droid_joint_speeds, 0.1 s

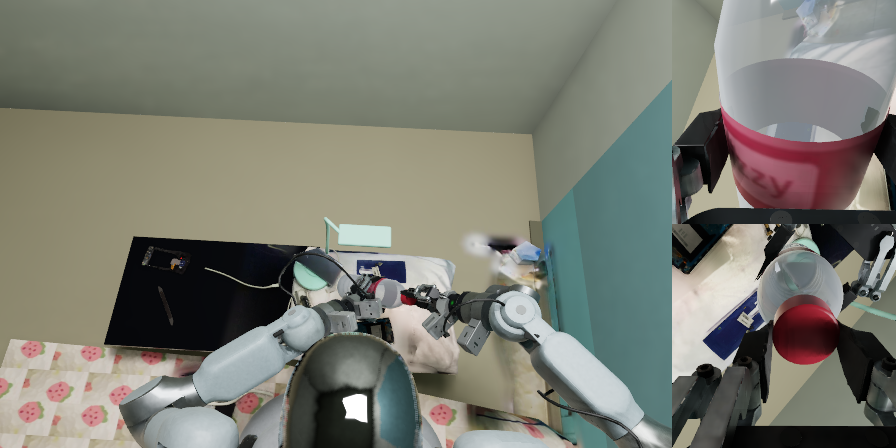R joints -53 13 7 126 -27 22 -40, 371 -144 292, 32 59 -74, 33 66 67, 37. L joints 46 -57 22 -114 13 31 21, 410 -94 210, 52 -66 -54, -82 -21 -53, 73. Camera 31 14 1390, 43 3 -90, 6 -100 0

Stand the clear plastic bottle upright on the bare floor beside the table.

[0.01, -0.01, 0.00, 0.00, 0.43, -0.28, -0.19, 1.00, 0.01, 0.00, 0.00, 0.00, 0.00, -0.01, 0.01, 0.65]
